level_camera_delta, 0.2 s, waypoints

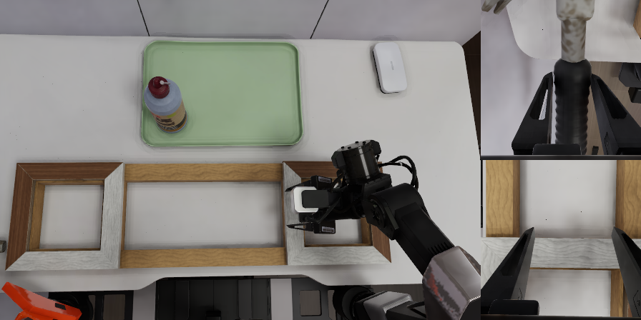R 145 761 71, -64 77 -2, -1 1 100, 66. L -484 798 -74, -14 99 -4, 99 14 -3, 32. Camera 873, 5 98 22, 100 -6 0

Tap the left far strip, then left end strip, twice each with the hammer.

R500500499500500500499 L510500500500500500468
